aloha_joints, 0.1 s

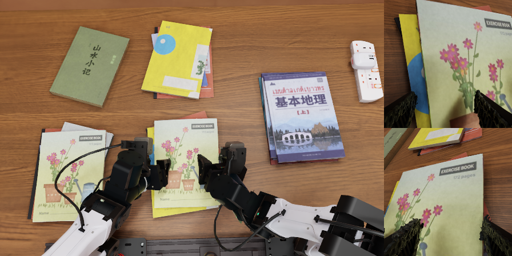R joints 60 85 15 30 29 50, 231 -22 57, 77 36 -53, 15 -91 -39, 57. L joints -26 59 10 2 6 -26, 226 122 46, 57 -39 -72, -15 -91 38, 57. Camera 32 35 897, 32 -1 -95, -3 -100 0
[-0.458, 1.035, 0.182, 0.041, 0.103, -0.458, 0.63, 1.047, 1.492, 0.257, 0.526, 0.500, 0.867, 0.64]

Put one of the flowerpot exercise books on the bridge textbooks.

[-0.471, 1.060, 0.168, 0.080, 0.084, -0.473, 0.64, 1.034, 1.531, 0.218, 0.571, 0.484, 0.849, 0.64]
